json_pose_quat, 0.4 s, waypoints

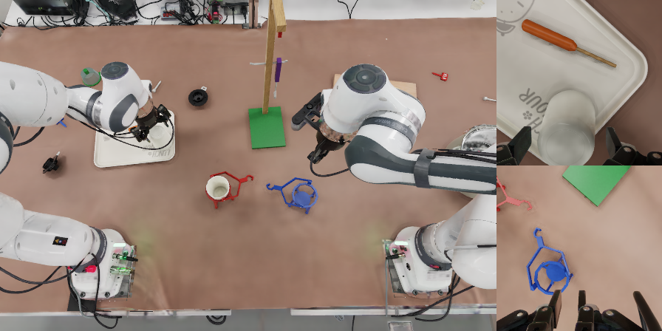R 233 -177 266, 0 0 -100, 72 -70 0, 21. L 410 365 73, 0 0 -100, 72 -70 0, 80. Camera -92 24 1045, 36 1 -93, 0 -100 -1
{"right": {"position": [0.233, -0.177, 0.266], "rotation": [0.001, -0.921, -0.388, 0.000], "gripper": 0.021}, "left": {"position": [0.410, 0.365, 0.073], "rotation": [0.002, 0.921, 0.389, -0.001], "gripper": 0.080}}

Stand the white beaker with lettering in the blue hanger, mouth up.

{"right": {"rotation": [0.000, -0.921, -0.389, 0.000], "gripper": 0.020}, "left": {"position": [0.408, 0.366, 0.074], "gripper": 0.040}}
